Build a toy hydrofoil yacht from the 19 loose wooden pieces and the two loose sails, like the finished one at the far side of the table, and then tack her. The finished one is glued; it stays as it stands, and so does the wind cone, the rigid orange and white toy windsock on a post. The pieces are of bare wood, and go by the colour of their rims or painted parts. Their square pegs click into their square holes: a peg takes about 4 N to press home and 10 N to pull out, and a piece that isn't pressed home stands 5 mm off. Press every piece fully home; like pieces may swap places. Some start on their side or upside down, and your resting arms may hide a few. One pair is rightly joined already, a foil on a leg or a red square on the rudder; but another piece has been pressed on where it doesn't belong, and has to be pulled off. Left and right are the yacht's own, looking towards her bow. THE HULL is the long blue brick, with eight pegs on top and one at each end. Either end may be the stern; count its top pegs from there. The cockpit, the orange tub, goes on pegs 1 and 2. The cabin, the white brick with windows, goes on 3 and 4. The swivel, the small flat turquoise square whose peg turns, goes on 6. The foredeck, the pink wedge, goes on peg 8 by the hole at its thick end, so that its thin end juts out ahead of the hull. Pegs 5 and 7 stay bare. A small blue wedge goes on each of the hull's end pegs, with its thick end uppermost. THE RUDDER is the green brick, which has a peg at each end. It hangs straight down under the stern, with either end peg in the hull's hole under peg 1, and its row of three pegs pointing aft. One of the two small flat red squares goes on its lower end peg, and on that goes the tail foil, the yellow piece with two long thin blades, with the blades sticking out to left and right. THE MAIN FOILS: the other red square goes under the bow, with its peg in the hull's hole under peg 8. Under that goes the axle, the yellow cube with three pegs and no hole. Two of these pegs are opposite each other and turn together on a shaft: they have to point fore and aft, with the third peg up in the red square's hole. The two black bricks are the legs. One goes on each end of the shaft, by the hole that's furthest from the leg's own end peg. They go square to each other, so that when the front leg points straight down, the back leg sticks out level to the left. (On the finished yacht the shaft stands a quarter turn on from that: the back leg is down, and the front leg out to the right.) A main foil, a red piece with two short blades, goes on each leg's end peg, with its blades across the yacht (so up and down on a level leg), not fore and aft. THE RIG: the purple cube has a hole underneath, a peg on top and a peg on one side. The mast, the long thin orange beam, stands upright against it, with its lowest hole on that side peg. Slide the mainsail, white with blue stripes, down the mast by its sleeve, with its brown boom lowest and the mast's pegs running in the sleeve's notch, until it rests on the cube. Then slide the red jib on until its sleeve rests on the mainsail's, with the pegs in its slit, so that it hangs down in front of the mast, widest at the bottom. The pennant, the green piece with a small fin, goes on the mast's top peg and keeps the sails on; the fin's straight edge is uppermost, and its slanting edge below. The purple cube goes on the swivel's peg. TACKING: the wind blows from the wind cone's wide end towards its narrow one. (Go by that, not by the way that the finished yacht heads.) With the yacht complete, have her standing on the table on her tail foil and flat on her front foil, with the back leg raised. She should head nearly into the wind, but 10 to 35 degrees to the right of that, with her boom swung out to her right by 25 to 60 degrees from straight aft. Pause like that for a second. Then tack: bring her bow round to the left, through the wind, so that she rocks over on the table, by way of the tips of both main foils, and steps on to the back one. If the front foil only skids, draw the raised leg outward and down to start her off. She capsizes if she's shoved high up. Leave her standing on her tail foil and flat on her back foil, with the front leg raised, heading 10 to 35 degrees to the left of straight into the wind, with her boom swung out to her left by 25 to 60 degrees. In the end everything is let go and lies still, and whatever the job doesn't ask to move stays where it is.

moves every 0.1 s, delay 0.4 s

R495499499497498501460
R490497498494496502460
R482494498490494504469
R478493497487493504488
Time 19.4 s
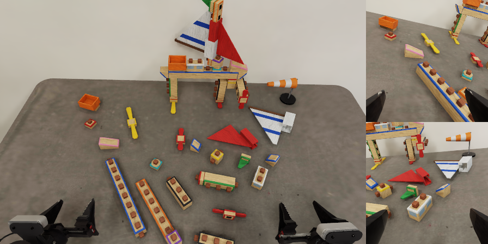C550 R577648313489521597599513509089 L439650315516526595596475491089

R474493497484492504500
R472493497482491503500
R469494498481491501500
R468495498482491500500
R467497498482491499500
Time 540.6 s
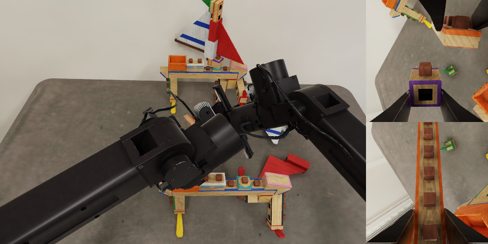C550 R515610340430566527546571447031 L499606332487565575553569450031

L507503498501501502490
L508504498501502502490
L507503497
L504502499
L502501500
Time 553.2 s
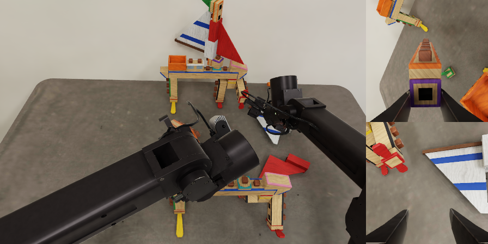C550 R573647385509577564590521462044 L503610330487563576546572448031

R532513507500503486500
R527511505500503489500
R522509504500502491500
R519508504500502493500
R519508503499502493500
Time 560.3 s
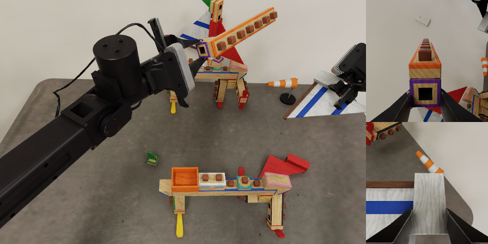C550 R608606382485566574559446560035 L513570362579492561531591473031

R486473483510481492490 L480504487525506505490
R486474481510481492490 L480507485524505505490
R486473481511482491490 L480508483524505505490
R485474480511482492490 L481509481524504506490
R484474479511482492490 L482510480524504507490
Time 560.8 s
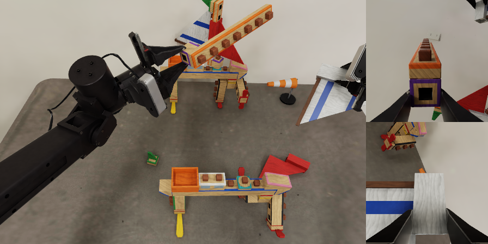C550 R604596376473560575534433566035 L505573360584478550525597500031

R484474477512483492490 L485510480524503507490
R483474476512483492490 L487511481523503507490
R482474475513483492490 L491511482523503507490
R482477473513484492490 L493512485522502508490
R480478470514485492490 L498510488522501507490
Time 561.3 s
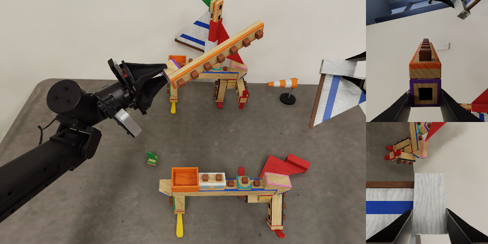C550 R598584367460551576504418558035 L495580352589471534517592535031

R479479468514485492490 L501509491522501507490
R479481470514486493490 L505507494522501506490
R480484471513487493490 L508506497522501506490
R481487472512489494490 L512502500523501504490
R481489472511490494490 L515501501523501504490
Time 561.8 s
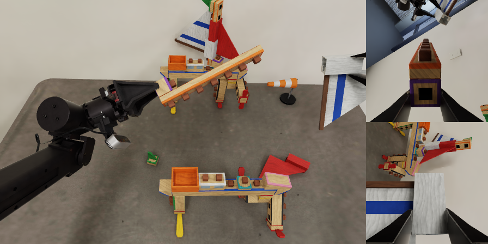C550 R591575357450543575483410540035 L494584347593471522511579561031

R481494474510492496490 L518502501523501503490
R481497476508493497490 L519501502523501503490
R487497486505496498490 L512501502515501502490
R486498493503497499490 L511501501514500501490
R485502496 L513501502515500500490
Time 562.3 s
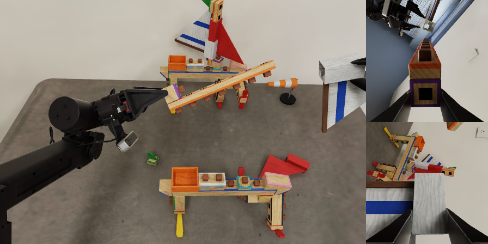C550 R583571345443537573468408521035 L499586347595471510508554584031

R489501496 L511502502511500500490
R495498497 L510502501510500500490
R498498498 L509501501510500500490
R498498497 L508502502510500500490
R497498497 L508502501509500500490
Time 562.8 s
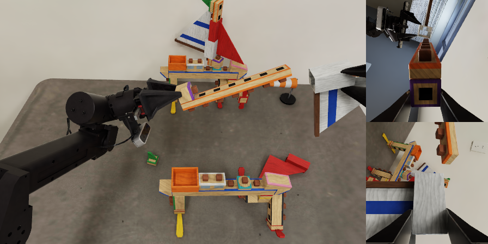C550 R577572342440535573465408515035 L506586348596471501510535593031

R497498497 L508502500508500500490
R498498498 L507502501507500500490
L506502501507500500490
L506502501507500500490
L504501501505499500490
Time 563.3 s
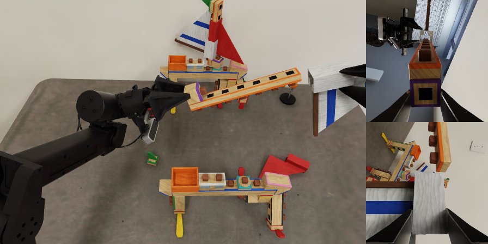C550 R577571341441534573465407515035 L510587348596471496510521597031

L502501501
hold
hold
hold
R499498499500500499490
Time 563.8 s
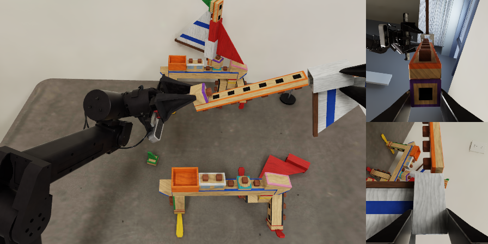C550 R577571341441534573466407516035 L512587348595471493511513598031

R498495499500500498490
R499497499
hold
hold
hold
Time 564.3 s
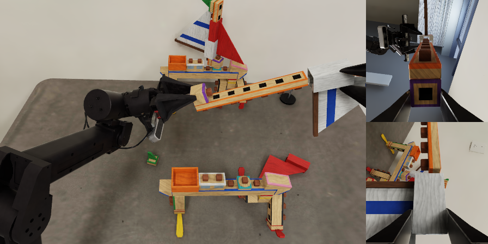C550 R576570341441535573465408516035 L512588348596471494510513599031

hold
hold
hold
R501500498503506499490
R501500495505512498490
